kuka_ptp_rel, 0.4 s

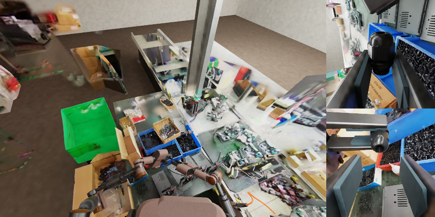R joints 109 -87 -113 -101 41 58 11, 448 -1 250, 55 73 -41, 46 -67 -58, 35. L joints -111 -76 150 -116 -15 59 75, 491 36 252, 46 -68 -57, -34 46 -82, 19. Camera -60 61 1315, 70 3 -71, 5 -100 0

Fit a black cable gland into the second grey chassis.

R: PTP_REL {A1 2.59, A2 -1.80, A3 -0.76, A4 4.18, A5 -0.85, A6 -1.46, A7 -0.36}
R: GRIP(35.1)
L: PTP_REL {A1 -0.28, A2 0.07, A3 -0.02, A4 0.15, A5 -0.66, A6 0.03, A7 0.18}
L: GRIP(13.2)
